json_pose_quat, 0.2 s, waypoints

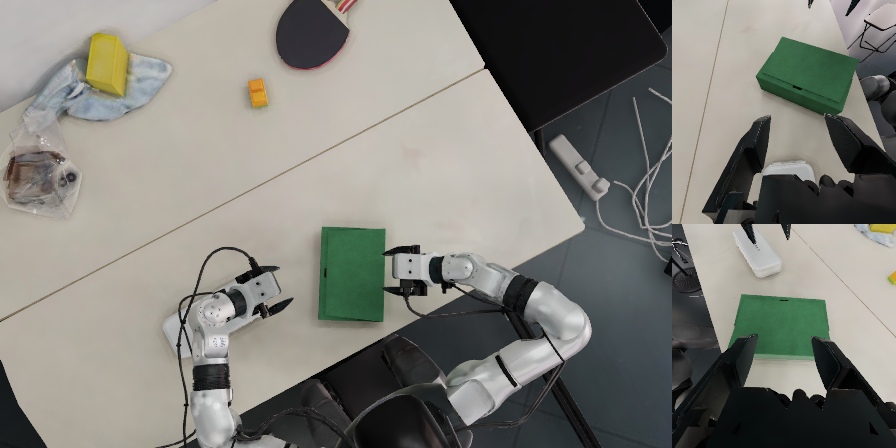R 243 -132 128, 41 67 -62, 85 -52 -1, 59. L 322 55 123, -6 -76 -65, -100 8 1, 59. Camera 223 -8 1354, 12 -7 -99, -50 -87 0
{"right": {"position": [0.243, -0.132, 0.128], "rotation": [0.216, -0.787, -0.437, -0.378], "gripper": 0.059}, "left": {"position": [0.322, 0.055, 0.123], "rotation": [0.309, 0.617, -0.667, 0.282], "gripper": 0.059}}

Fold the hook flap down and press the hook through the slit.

{"done": true}
